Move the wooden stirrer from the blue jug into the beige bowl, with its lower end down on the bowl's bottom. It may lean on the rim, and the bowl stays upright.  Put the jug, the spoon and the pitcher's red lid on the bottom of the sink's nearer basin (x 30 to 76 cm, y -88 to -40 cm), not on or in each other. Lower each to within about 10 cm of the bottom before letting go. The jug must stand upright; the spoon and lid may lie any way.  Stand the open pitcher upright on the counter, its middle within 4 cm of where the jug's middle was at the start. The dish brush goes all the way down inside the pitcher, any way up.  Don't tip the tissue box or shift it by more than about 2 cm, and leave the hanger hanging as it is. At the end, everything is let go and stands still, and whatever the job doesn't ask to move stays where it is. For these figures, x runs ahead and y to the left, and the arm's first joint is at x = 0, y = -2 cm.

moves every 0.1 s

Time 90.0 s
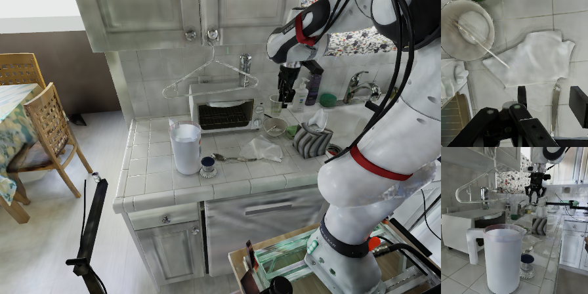C539 R561620462502600509508509401042e581513345

R471500471501503501500
R470501471501503501500
R466501469501504501500
R473501474501503501500
R471501474501503501500
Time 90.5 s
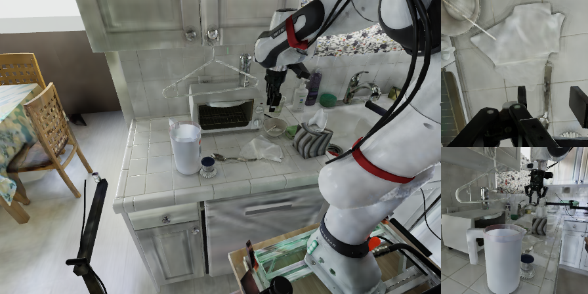C539 R548620455502600509506509401042e580513341

R470502473501503501500
R465503472501504501500
R473503475501503501500
R471503475501503501500
R470503475501504501500
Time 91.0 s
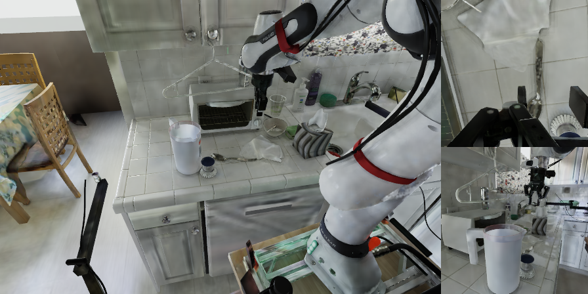C539 R535621448502600509503509400042e578513339

R466503474501504502500
R473503478501503502500
R471503478501503502500
R470503478501504502500
R464504476501504502500
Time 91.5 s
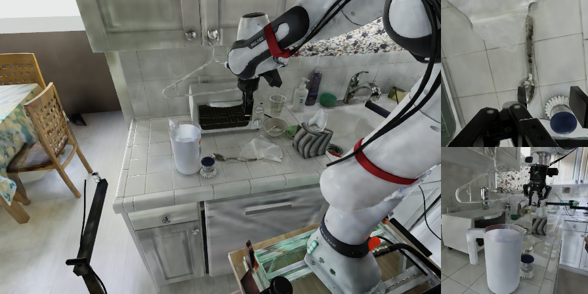C539 R522621441503599510500510401042e577513339

R471504479500504502500
R469504480500504502500
R467505482500504502500
R461505482500504502500
R467505486499503502500
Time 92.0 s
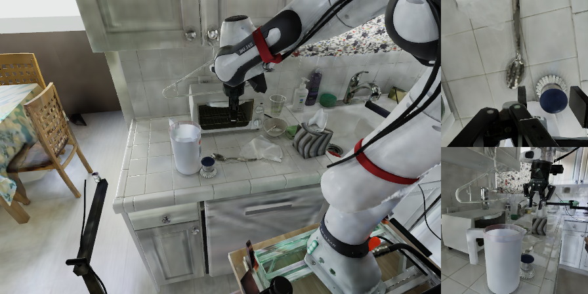C539 R509622434502599511497511401042e575513338

R465505487499503502500
R463505489499504502500
R458506487499504501500
R465505490499504501500
R464505491499503501500
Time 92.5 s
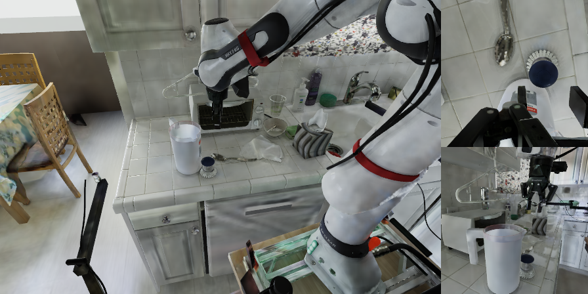C539 R494622428501599511494511401042e571513341

R463505492499504500500
R459505492499504500500
R467505493499503500500
R465505494498503499500
R465505495498503499500
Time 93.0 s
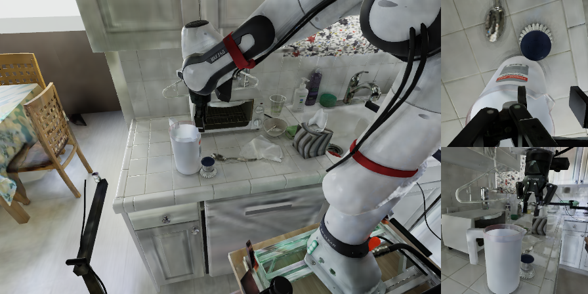C539 R480623425500599512491512401042e567515347

R464504495498504499500
R466504495498503499500
R472504496498503498500
R478504498498503498500
R483503498498502498500
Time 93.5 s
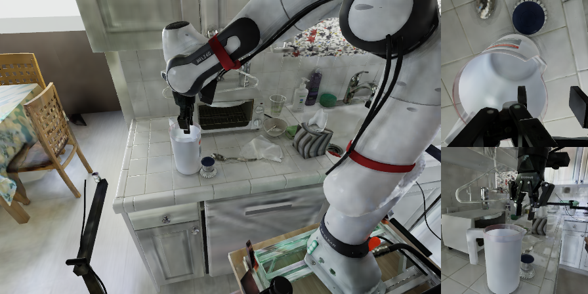C539 R468624423500599511488511401042e562517353

R486503499
R490503499
R492503498499502498500
R493503498
R493502497
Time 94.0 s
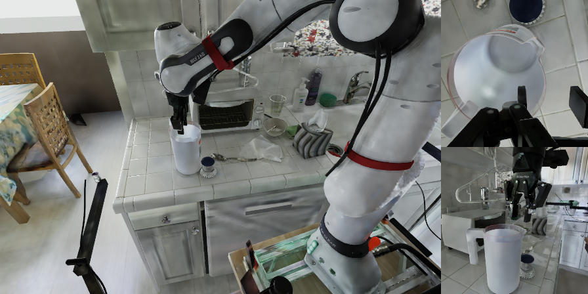C539 R463624423500599511487511401042e559518356

R494502497
R497502498
R500502499
R503502499
R504502499
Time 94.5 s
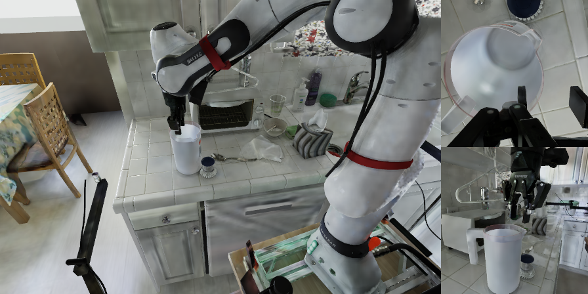C539 R461624423500599511487511401042e558519357

R503502499
R502501499
hold
hold
hold
